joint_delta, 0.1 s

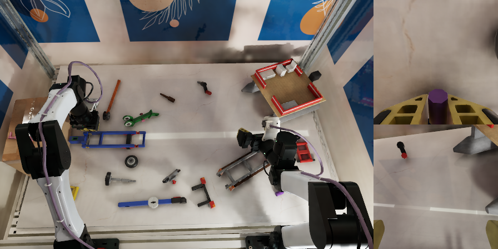R joints -1 88 23 40 -14 6, 383 -265 84, 88 24 -41, 17 -96 -20, 93. L joints 6 132 105 -63 0 8, 434 352 17, -1 0 -100, -2 -100 0, 13. Camera -37 -10 905, 48 -1 -88, -2 -100 0

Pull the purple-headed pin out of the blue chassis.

L500485523466500500487
